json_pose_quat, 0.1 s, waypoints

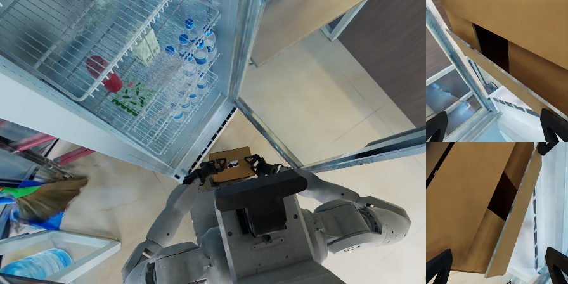R 264 -142 430, 48 58 -66, 59 34 73, 90. L 315 17 440, 36 -73 -59, 14 66 -73, 89. Camera 169 86 1746, 19 -5 -98, -25 -97 0
{"right": {"position": [0.264, -0.142, 0.430], "rotation": [0.090, 0.410, 0.813, 0.403], "gripper": 0.090}, "left": {"position": [0.315, 0.017, 0.440], "rotation": [0.197, -0.011, 0.891, -0.410], "gripper": 0.089}}

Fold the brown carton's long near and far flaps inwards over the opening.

{"right": {"position": [0.263, -0.140, 0.431], "rotation": [0.087, 0.405, 0.814, 0.407]}, "left": {"position": [0.313, 0.021, 0.432], "rotation": [0.202, -0.013, 0.890, -0.407]}}
